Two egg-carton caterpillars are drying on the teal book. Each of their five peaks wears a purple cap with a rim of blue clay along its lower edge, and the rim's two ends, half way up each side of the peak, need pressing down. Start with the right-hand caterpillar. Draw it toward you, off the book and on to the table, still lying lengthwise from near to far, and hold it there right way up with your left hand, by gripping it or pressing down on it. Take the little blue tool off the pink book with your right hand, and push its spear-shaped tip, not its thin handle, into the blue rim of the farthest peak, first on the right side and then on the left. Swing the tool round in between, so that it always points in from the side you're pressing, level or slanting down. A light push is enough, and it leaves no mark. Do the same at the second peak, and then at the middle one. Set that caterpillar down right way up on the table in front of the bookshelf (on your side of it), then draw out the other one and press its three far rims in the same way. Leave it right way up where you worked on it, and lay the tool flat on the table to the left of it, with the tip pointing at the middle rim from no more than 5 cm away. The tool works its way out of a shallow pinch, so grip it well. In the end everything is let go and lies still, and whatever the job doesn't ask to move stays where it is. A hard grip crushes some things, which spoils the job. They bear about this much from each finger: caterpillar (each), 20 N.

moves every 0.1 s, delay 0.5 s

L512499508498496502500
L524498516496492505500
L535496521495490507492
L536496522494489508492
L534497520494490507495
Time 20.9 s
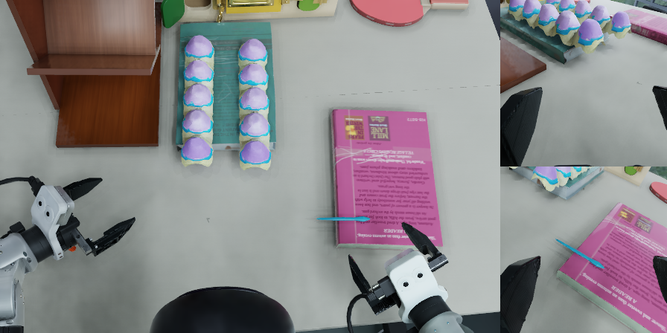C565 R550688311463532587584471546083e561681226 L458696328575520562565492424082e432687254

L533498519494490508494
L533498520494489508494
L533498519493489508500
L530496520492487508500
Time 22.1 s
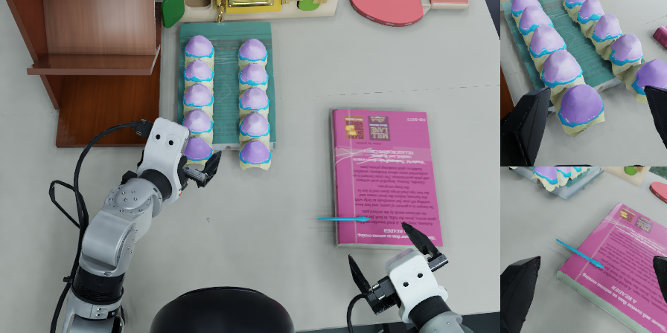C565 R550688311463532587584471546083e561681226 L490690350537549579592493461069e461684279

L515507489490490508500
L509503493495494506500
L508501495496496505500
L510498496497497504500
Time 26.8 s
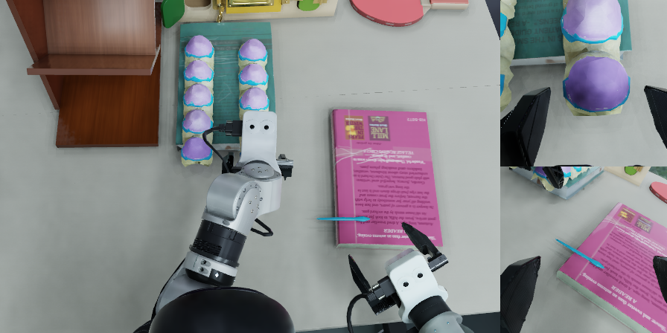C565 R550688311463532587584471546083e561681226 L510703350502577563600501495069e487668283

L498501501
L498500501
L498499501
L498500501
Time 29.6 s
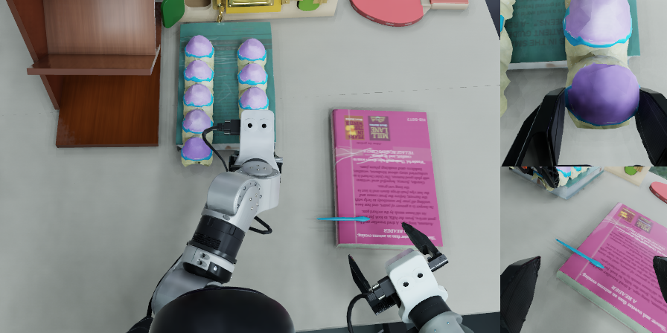C565 R549689311463533587583470547081e563680228 L509705351502578563600501497045e486667284

R487519510484493484493 L494492480501524500500
R490519509483493484495 L493494476500525500500
R494517506484495486493 L490497470500523499500
R496517502485495487495 L492499462498521496500
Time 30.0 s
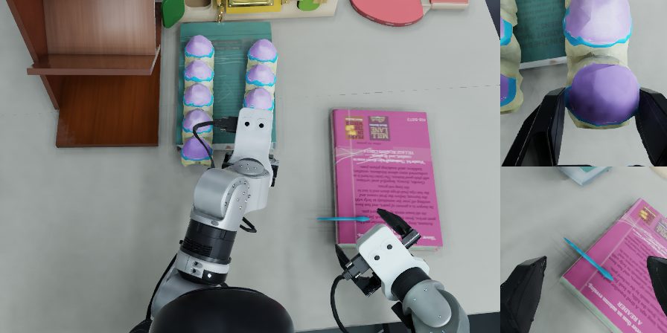C565 R542692317462552576570463561071e570676241 L507699347512578561598500480045e483670284

R498514501488496489500 L494499462498517495500
R499510502489496489500 L487497466499511496500
R500508503490496489500 L482498468500507496500
R502505504491497488500 L477499469500505497500
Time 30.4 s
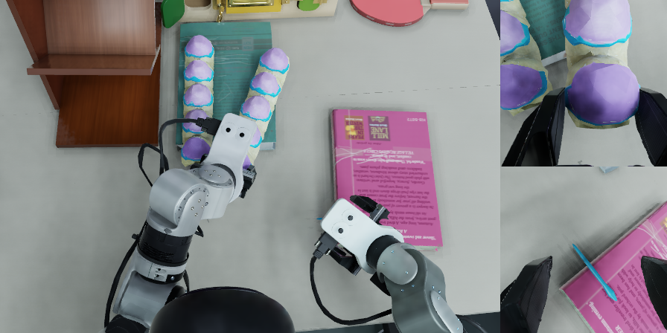C565 R536697322467572561554461575062e572670258 L499698340525578557589504455045e467676286

R504506503490497488495 L477499469500503497500
R504505503490497488495 L477500469500502497500
R504504504491496488494 L478500469500501496500e461502475
R505503503491496488493 L480500469501500496500e458497473
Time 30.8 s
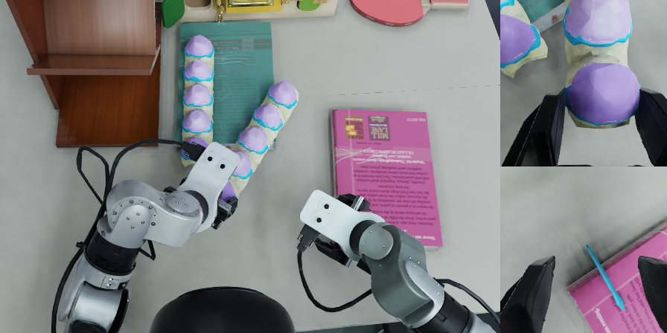C565 R534699322472582549543465583061e571665268 L493700328533579552583502444045e452679282

R504503503491496488495 L483501468502500496500
R504501503492496489500 L486502467501500496500
R504501503492496489500 L485502469502498497500e476500464
R504500504492496488500 L483503470502496498500
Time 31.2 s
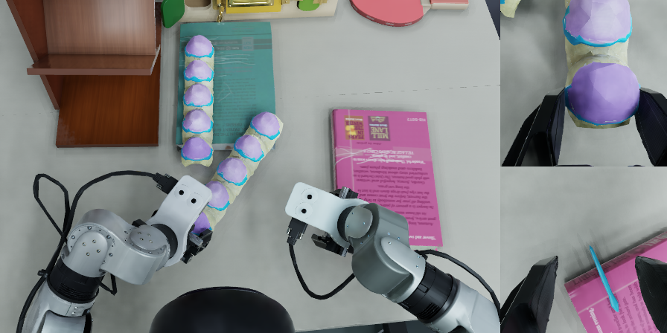C565 R534701323481591538532469590053e568659276 L484702316534579551581502442045e440682274

R503498505492496489500 L486503471503495498500
R505498504496498492500 L491499485504496498500
R505498504495498492495 L488500489504491500500e488494474
R503496505495496491495 L487503489503487500500e490494471
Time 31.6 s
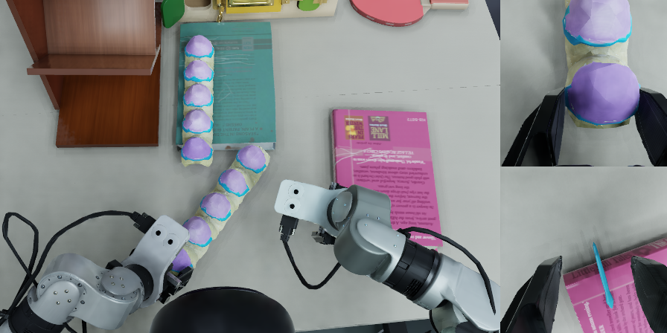C565 R533702323491596526521476595050e564654282 L479705302536579549581500441045e431683262

R502494507495496490494 L488506484501486500500
R504496505497498493500 L493501494503490499500
R503496506495497491495 L492503498503487501500
R503495506494495490500 L491506499502483501500
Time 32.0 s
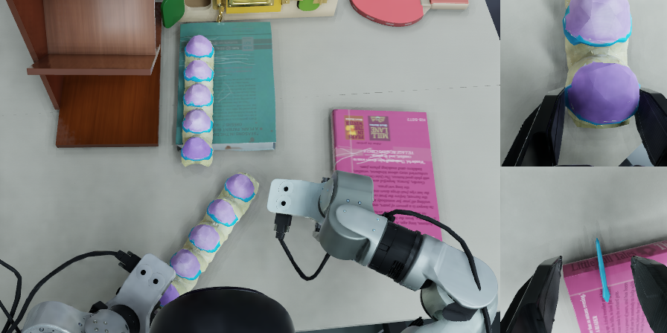C565 R534703322499598518515482597048e561651286 L477707295536578552583499444045e427683251

R502494507495495490500 L492506498501485501500
R505495506496498492500 L491505499502491503500
R503495506497498493500 L491505500502496503500e510505487
R502494507498498493500e487487506 L493506500502498502500
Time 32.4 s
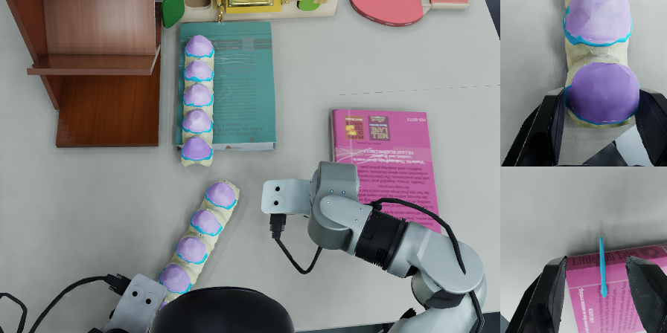C565 R534703322509599510508489599042e557649289 L475709290529578556590499455045e428684242

R502493507498497493500e486486506 L494507499
R501494506497498494500 L495507500501498501500
R502496505499499496500 L496504499
R501495506 L496503498
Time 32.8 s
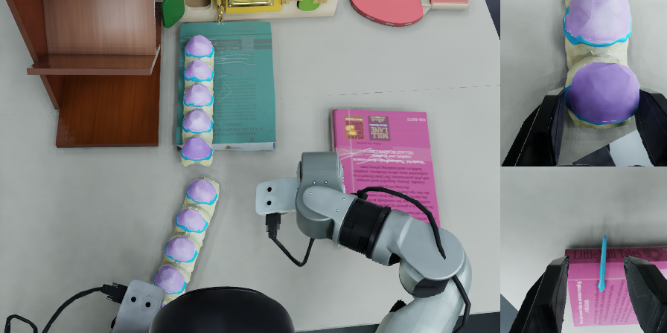C565 R535702323520598502500498600040e551646292 L474712289522578558594499467045e435689237

R501493506 L495503497
R500493506 L495503497e496496497
R500493506 L495503497
R500495505 L495503496
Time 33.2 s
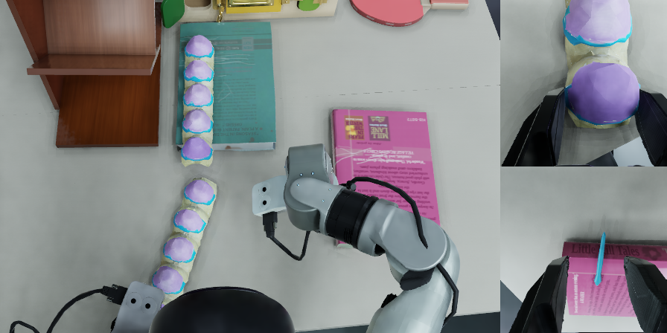C565 R535703323526597498496503600040e548644293 L474713290522577560594499467045e435689235

R501496504 L496503497
R501498502 L497502498
L497502498
L497502498
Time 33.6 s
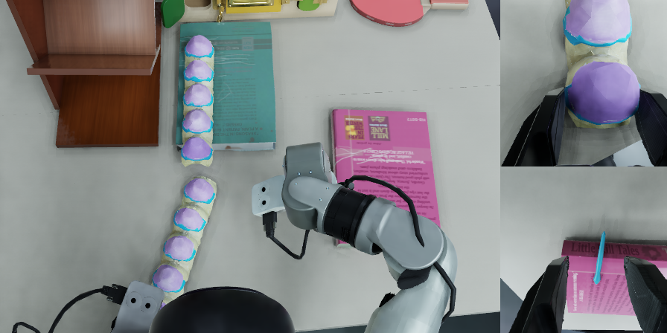C565 R535702324526596499496502600040e548644293 L474713290522576561595499468045e435689235

L497502498
L497502498
R500502500 L497502498
R502505500500501500500 L498502498
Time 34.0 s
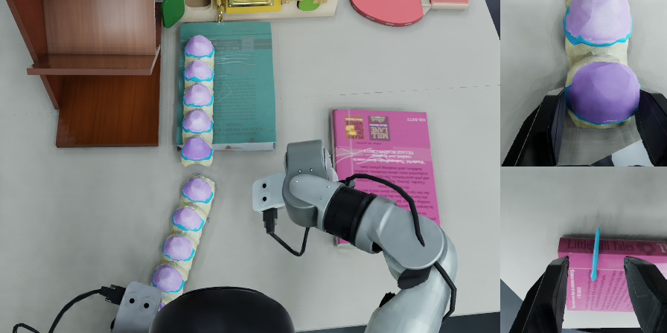C565 R535701324526596500497501600040e548643293 L474713290521576561595498469045e434688235

R503507500 L498502498
R503508500 L498502498
R503508501500502500500 L498502498
R503507501 L498502498
R502508500e498499501 L498502498
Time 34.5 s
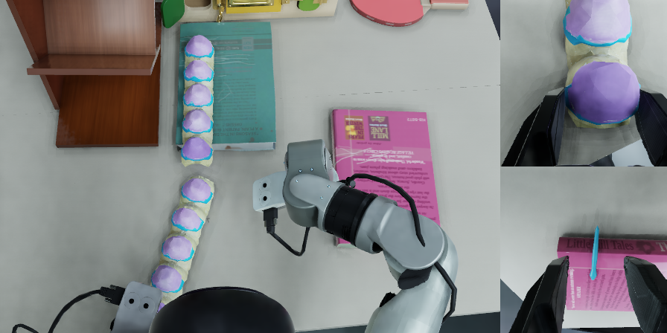C565 R535701324526596500497501600040e548644293 L473713290521576561595498469045e434688234

R502508500e498499501 L498502498
R502509498 L498502498
R503509498 L498502498
R503510498 L498502498
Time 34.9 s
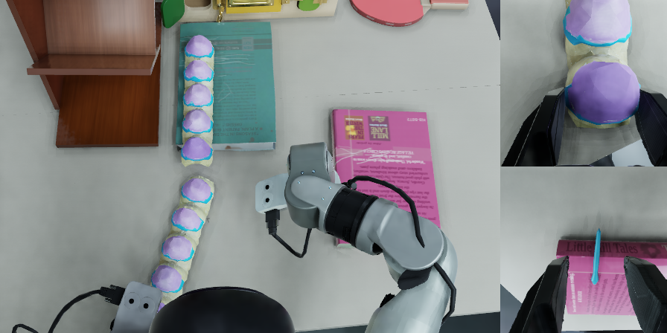C565 R536704324526596499499501600040e548645293 L473713290521576561595498469045e434688234

R502509498 L498502498
R502509499 L498502498
R502510498 L498502498
R502509498 L498502498
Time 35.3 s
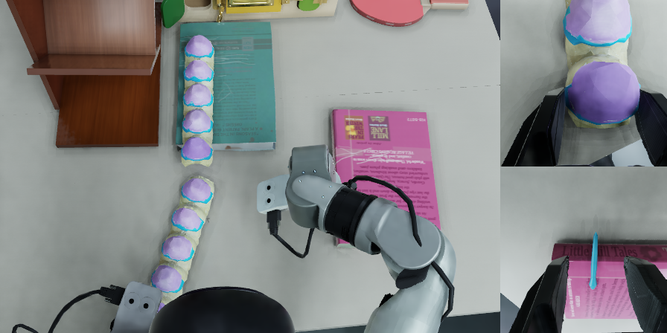C565 R537706325526596500499500600040e548645293 L473713290521576561595498469045e434688234

R502509499 L498502498
R502509499 L498502498
R502509499 L498502498
R501506499 L498502498
